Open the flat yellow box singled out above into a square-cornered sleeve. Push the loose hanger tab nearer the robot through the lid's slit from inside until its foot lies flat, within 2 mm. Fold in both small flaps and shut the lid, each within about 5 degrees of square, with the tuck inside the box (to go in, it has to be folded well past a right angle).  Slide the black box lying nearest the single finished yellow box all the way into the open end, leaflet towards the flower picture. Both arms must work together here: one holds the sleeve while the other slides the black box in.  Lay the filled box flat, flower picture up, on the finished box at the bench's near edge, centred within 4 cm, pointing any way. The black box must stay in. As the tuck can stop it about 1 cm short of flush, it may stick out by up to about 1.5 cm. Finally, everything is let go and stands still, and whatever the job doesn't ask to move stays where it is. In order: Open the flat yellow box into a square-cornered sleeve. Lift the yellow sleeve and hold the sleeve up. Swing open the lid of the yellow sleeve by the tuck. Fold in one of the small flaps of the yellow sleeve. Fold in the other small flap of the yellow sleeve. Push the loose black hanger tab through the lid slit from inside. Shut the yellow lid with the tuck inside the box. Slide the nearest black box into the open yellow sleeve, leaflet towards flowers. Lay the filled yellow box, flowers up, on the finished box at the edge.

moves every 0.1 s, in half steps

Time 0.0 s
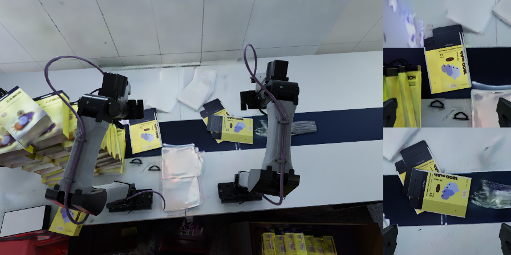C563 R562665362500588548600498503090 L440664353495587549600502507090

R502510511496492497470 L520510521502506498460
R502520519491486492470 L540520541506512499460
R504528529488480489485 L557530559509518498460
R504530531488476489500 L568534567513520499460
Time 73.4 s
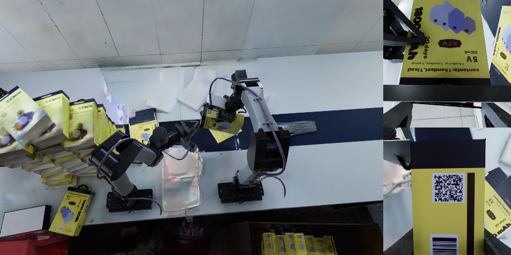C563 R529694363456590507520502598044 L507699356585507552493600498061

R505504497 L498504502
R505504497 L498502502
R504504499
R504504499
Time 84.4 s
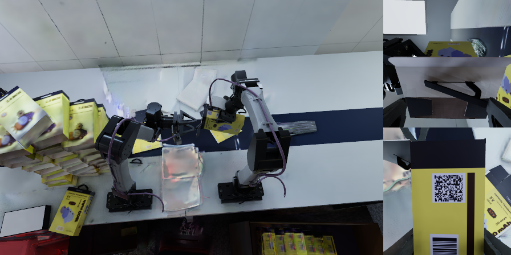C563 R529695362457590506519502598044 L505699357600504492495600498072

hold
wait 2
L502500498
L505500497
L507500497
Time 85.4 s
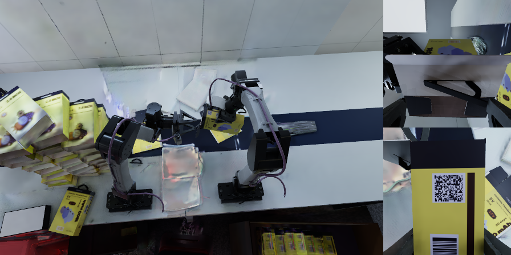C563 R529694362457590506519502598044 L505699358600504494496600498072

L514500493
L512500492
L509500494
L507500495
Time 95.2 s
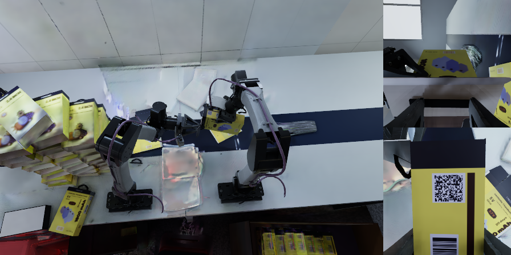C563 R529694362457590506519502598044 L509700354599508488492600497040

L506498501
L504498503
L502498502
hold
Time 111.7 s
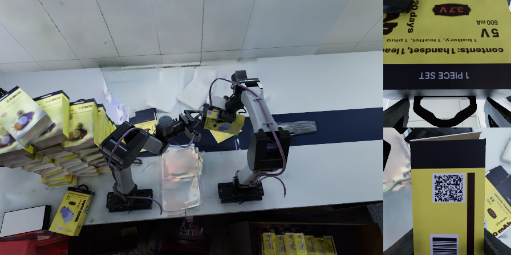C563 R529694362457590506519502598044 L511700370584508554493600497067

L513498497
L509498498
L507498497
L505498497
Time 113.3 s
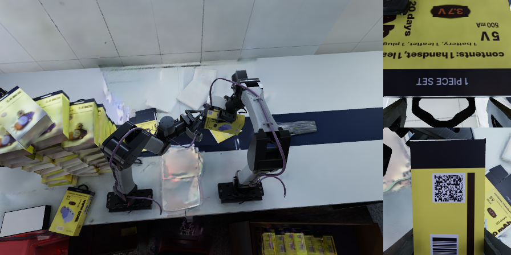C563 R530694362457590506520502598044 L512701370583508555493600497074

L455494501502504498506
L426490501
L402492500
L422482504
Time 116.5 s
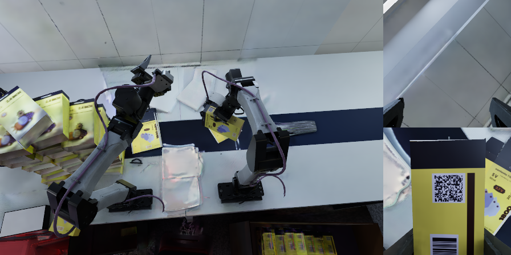C563 R529694363469595508554510584044 L472625377535485592569571486077

R511506504488524487490 L416450474493472476500
R513506505488526487490 L410458473491470476500
R513506505488528487490 L401454467491470474500
R514510503488524489490 L414460470493472476500
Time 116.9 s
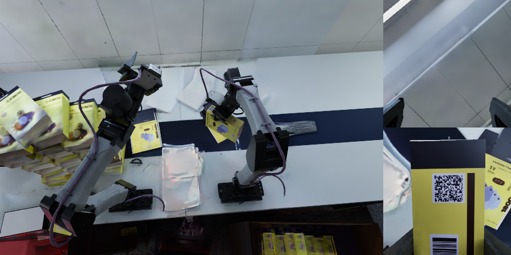C563 R530693363473596509563511577044 L464617373525483595578562491077

R513508505490526488490 L413460465495472476500
R513508505490526488490 L412466463493472476500
R513508507491528486490 L402466459493470474500
R513508507490524488490 L414472463494474478500
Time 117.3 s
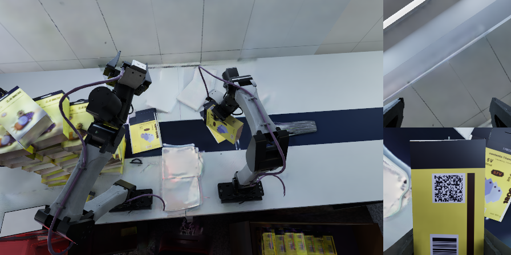C563 R530693363477597509571511570044 L455610368515481597585553497077

R513508507492526488490 L413472457497474477500
R513508507492528488490 L411476457495472474500
R513506507493530486490 L402476451496470472500
R513506507492524488490 L417478458496474479500
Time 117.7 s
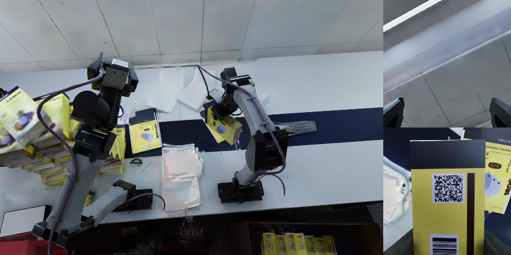C563 R530693364480598510579510561044 L445605362505479598590543505077

R515504507492524488490 L416482452497474477500
R515506507492526488490 L415486449497474477500
R515506507493530486490 L406488441495470474500
R513506507495524487490 L421490449496474479500
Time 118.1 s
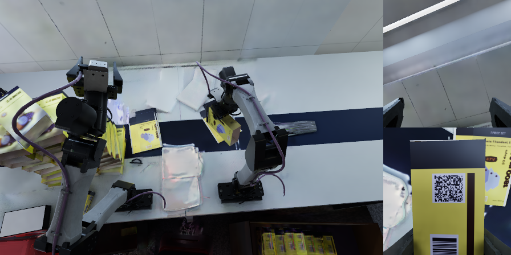C563 R531693364484598510585509552044 L435601355493478597594532514077

R513506507495526487490 L424492443498474479500
R515506507495528487490 L421498440499472477500
R514506509495530487490 L412500434499468475500
R514506509497524487490 L429504448498474479500
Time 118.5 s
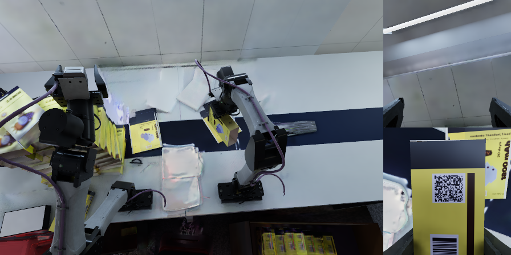C563 R531693364488599511591506541044 L425597346481476595595522524077

R514504509497526487490 L431504440498472479500
R514504509497528487490 L432506437498472479500
R514504509497528487490 L429506432501470478500
R514504509497524487490 L441504439502474482500
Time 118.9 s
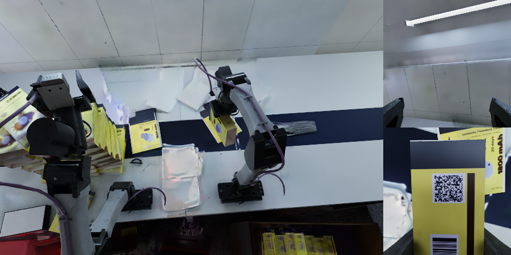C563 R531692365492599511595504531044 L416596338468477592593512536077

R514506509497522487490 L456508446501480484500
R514504509498520489490 L465512454499482485500
R514506509498520489490 L466514456499482487500
R514504509498518489490 L470510457498484489500
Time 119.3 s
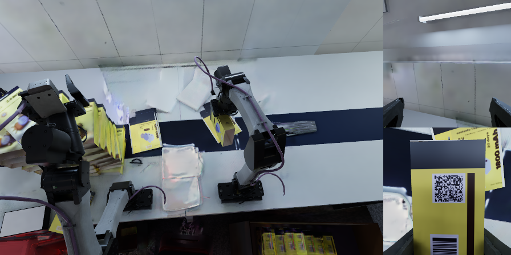C563 R532692365494599512597503523044 L412596334461478589591506541077

R512504509498514489490 L470510459500484492500
R512504509498512489490 L475508462500486492500
R512506509498512489490 L483510466499488494500
R512506509498510489490 L484510468499490494500
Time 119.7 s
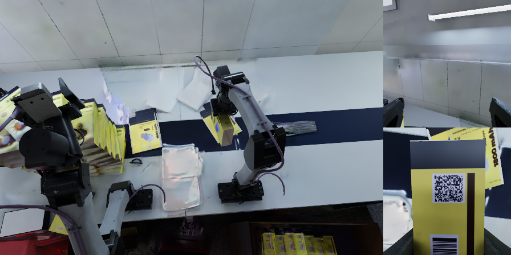C563 R532692365496599512598502518044 L410597331456478587589502546077

R512506509498510489490 L481508465499486494500
R512504509498508491490 L482508468499488496500
R511506508498506491490 L489506473499492496500
R511506506498506491490 L491506476498492498500
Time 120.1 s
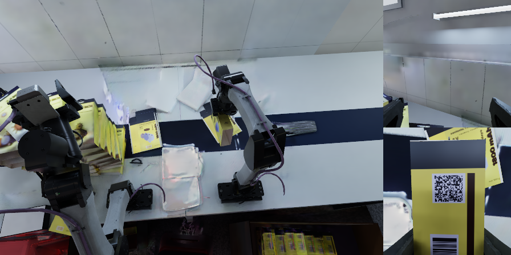C563 R532691365497599512599501516044 L408597329453479586588501548077

R511506506498504491490 L492506478498494498500
R509506506499504494490 L494506478498494500500
R507502504 L494506478498492500500
R504500503 L497504483
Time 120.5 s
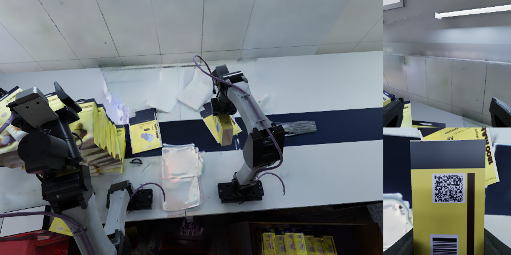C563 R533692366500599512599498514044 L408597328452479585587500549077

L495502487
L491504494498494500500
L493504496
L496502497
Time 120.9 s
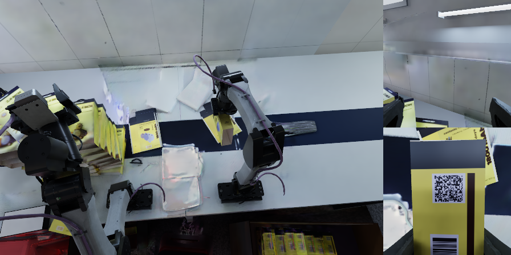C563 R533692366501599512599498514044 L407598326450480584586500551077

L502500500
L504498501
hold
L504498503
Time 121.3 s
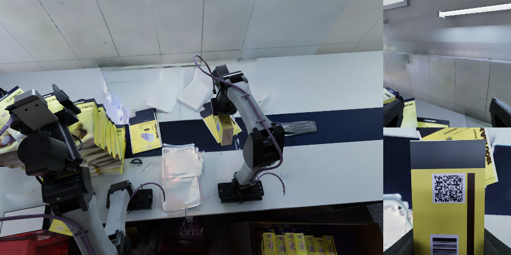C563 R533692366501599512599498514044 L407598326450480584586500551077

L504498503
hold
hold
R502498502501510496490 L483502476504488493500
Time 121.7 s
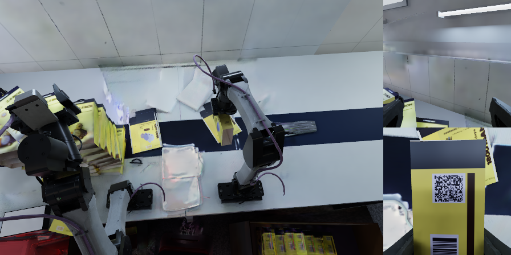C563 R533692366501599512599498513044 L407598326450480584586500551077

R504496503503522495490 L463506451507474485500
R504496503503524495490 L463508451507474485500
R506494501504530493490 L464514447508472483500
R507492504506536491490 L463522451508472479500
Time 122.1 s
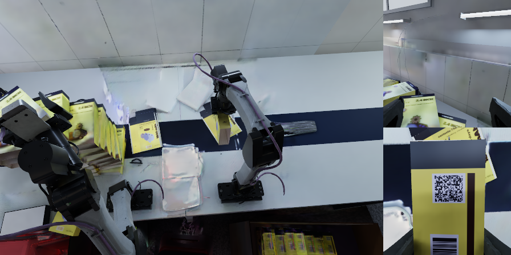C563 R533692367504599513600496502044 L401598317435480573576493565077

R507490506508542489490 L450532449507464475500
R509490504508546489490 L443538449508462473500
R511488504508546489490 L442544453510466473500
R513488505510546490490 L443550459510470471500
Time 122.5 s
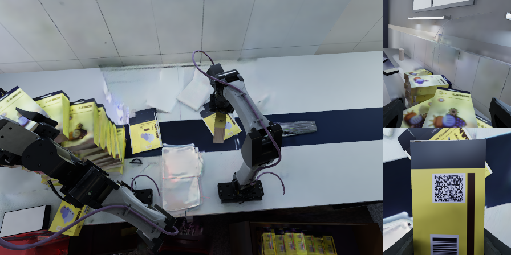C563 R533690368511598516598493482044 L391602305414485549551483585077

R512492501508536491490 L464544486509490477500
R512492501508534491490 L466546495511498476500
R512490501510534492490 L453548480512490474500
R510490502508530491490 L451546471511484476500
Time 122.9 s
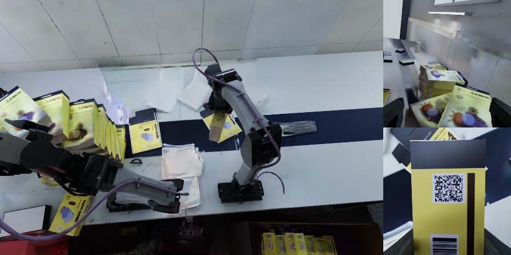C563 R534689369516597518593491466044 L386606300408490537539475589077

R510490502510532492490 L445552468514486472500
R509490504510532492490 L442558465516488471500
R512492502510530492490 L441556459516484473500
R512490502512530492490 L442558455518486471500
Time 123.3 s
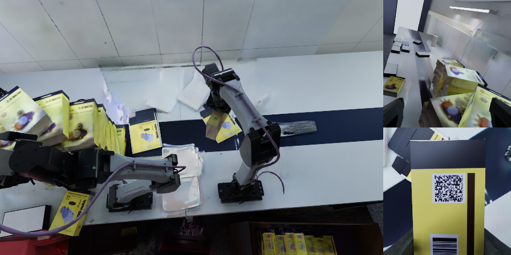C563 R534688370520596520588492452044 L380611293404498526526466591077

R512490502512532490490 L445558452522488472500
R510488502512530492490 L446556444522484474500
R511486504514530493490 L447562442524486472500
R512488502514532493490 L451564443526488473500
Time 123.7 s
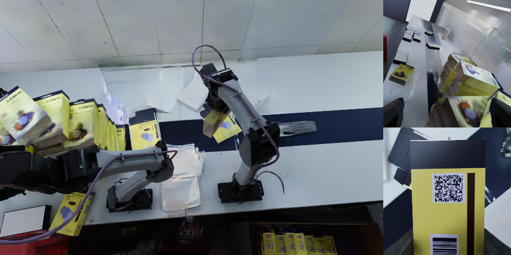C563 R534686370524595522580494440044 L373618284402507517512456589077

R514488503514530491490 L454562439526488475500
R512486502514530491490 L454566439526488473500
R511486504514532491490 L455568440528490473500
R511486504516530493490 L457570440528490475500
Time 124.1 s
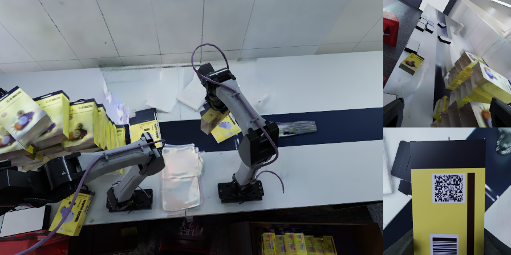C563 R534685371528593525571497430044 L366625274402517510499445583077

R514490503512522492490 L457576440528490473460
R515494499508514493490 L459578444528492473460
R513494499504508493490 L459578444528492473460
R511496498502506492490 L460586449528492473461
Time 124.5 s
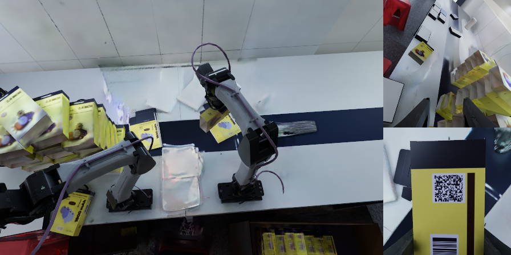C563 R534684372530592526566500425044 L360635265404528508487435575017

R511496498502504492490 L460590455528494473471
R511496498501502494490 L462594459527494471494
R509498498 L474570470519496479500
R507498497 L474570480517498479500
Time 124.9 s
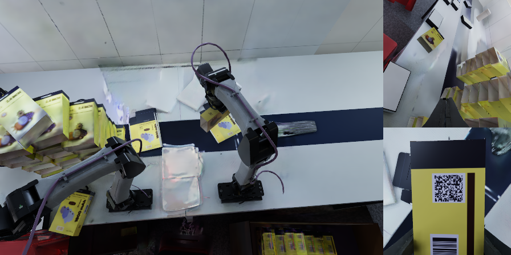C563 R535684372532591526565499424044 L353647259409539510477429567000

R505500497 L471578484515500477500
R503500496 L463596484518500471500
L470586488516500475500
L472588496514500472500
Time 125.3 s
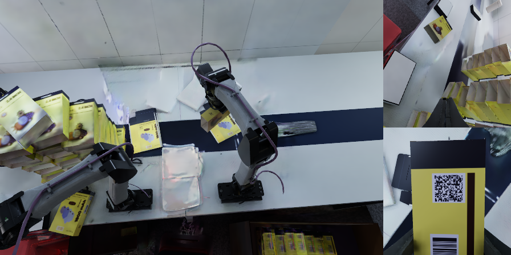C563 R535684372533591526565498424044 L348657257413548514470427561000

L473588501510502471500
L469600504511502468500
L477588501508500471500
L483590505508500471500
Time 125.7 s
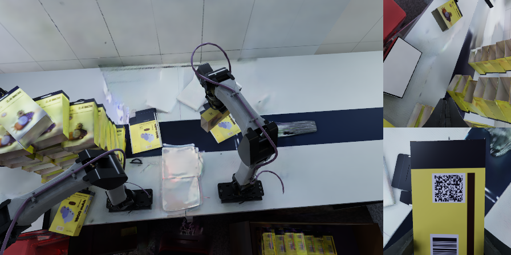C563 R535684372533591526565498424044 L344667258420557520463428559000

L484594507506502471500
L481610512507504465500
L486598509507502469500
L494596511505502468500
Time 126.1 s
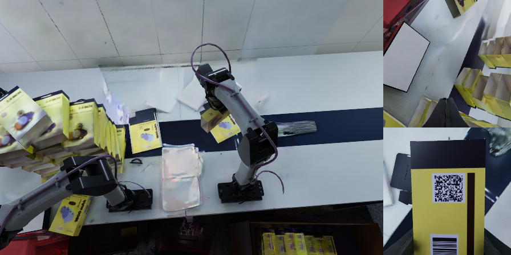C563 R535684371533591526565498424044 L340679260428565524456431557000

L497598514505504468500
L496610520505506464500
L500598518505504468500
L508600520503506468500
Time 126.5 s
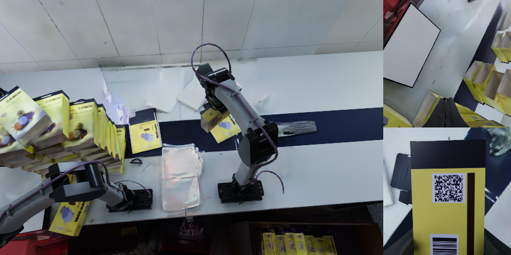C563 R535684371533591526565498424044 L338690262438573529450435557000

L512598523501506467500
L511606525502508464500
L513598523501506467500
L518588520500506469500
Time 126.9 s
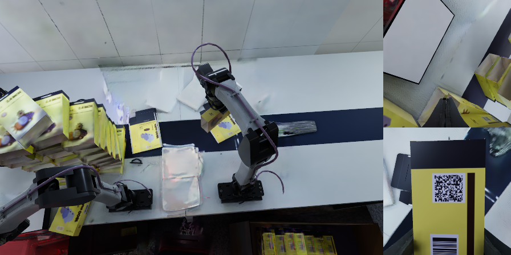C563 R535684371533591526565498424044 L337701266448579532444440558000

L521576517499506473500
L521572517499506475500
L521568515499506475500
L523562515499504477500
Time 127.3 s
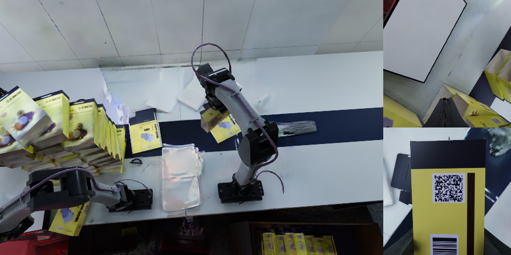C563 R535684371533591526565498424044 L337707268454582533442444559000

L522554513498504479500
L524550511498504479500
L524550511500504480500
L525550509500504480500
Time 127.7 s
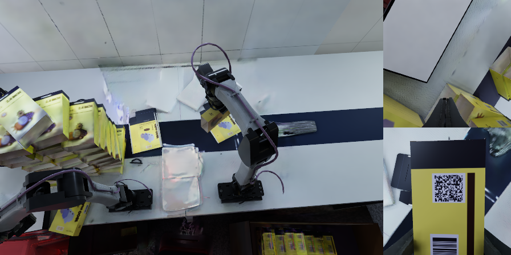C563 R535684371533591526565498424044 L337710269458584534441446560000

L524550511500504480500
L523544509498504481500
L523536509499502484500
L523532507499502485500
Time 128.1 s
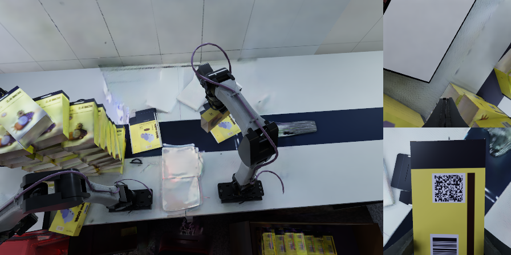C563 R535684371533591526565498424044 L337713270460585535440448560000

L522528505499502487500
L522528505499502487500
L522530505499502487500
L522528505499502487500
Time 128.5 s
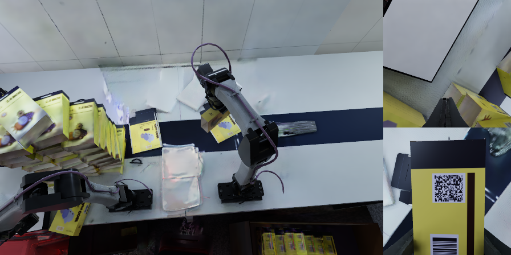C563 R535684371533591526565498424044 L339715270463586534439449561000

L518522504500500490500
L510510502
hold
hold
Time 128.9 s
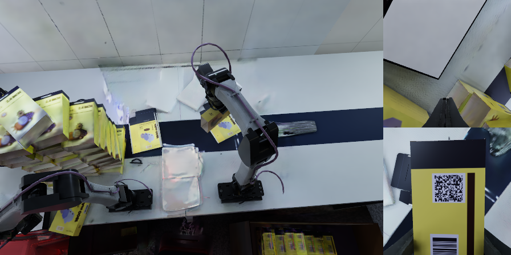C563 R535684371533591526565498424044 L340717270466588534437452561000

hold
L487514514
L476532526
L466546536
L460550535
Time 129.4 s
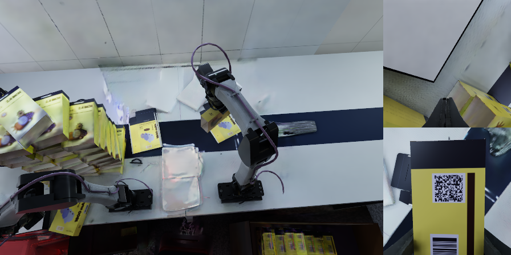C563 R535684371533591526565498424044 L339722276469588536437453562000

L456548525499494506500
L455548521498494508500
L463554513498494508500
L471560504498494508500
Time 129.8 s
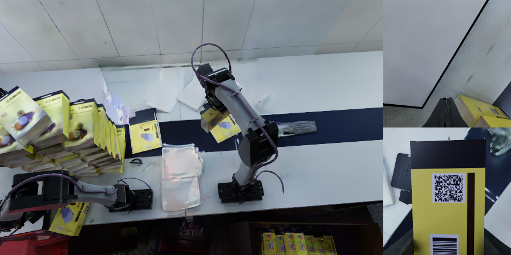C563 R535684371533591526565498424044 L336732280470589535437454563000

L476538497500494508500
L477516493500494510500
L482502480498494508500
L490502469497494505500
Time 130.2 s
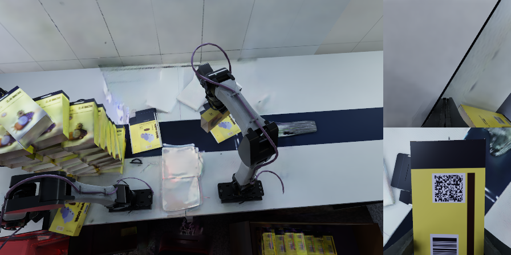C563 R535684371533591526565498424044 L334735281468588536438452562000

L494502462497494504500
L498502453497494504500
L499502449497496504500
L501502447
